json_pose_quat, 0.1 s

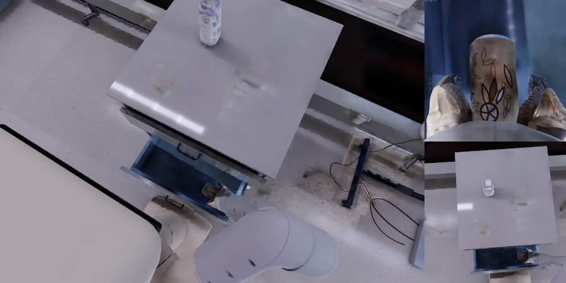R 266 -114 -456, 9 45 -89, 100 -5 8, 86. Camera 192 -141 657, 25 14 -96, 50 -87 0
{"arm": {"position": [0.266, -0.114, -0.456], "rotation": [0.134, -0.696, -0.677, -0.198], "gripper": 0.086}}

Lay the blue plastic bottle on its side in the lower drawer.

{"arm": {"position": [0.265, -0.113, -0.445]}}
